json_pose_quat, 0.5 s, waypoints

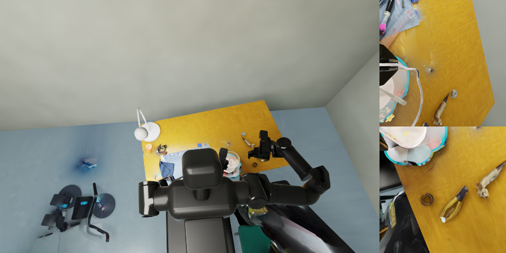R 277 -403 180, 0 0 -100, -26 -97 0, 94. L 315 -187 151, 68 -28 -67, -34 -94 5, 3. Camera -172 40 1470, 49 -1 -87, -7 -100 -2
{"right": {"position": [0.277, -0.403, 0.180], "rotation": [0.002, -0.991, 0.131, 0.000], "gripper": 0.094}, "left": {"position": [0.315, -0.187, 0.151], "rotation": [0.093, 0.902, -0.148, 0.394], "gripper": 0.003}}

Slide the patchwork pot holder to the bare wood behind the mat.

{"right": {"gripper": 0.093}, "left": {"position": [0.315, -0.187, 0.190], "rotation": [0.094, 0.902, -0.148, 0.394], "gripper": 0.000}}
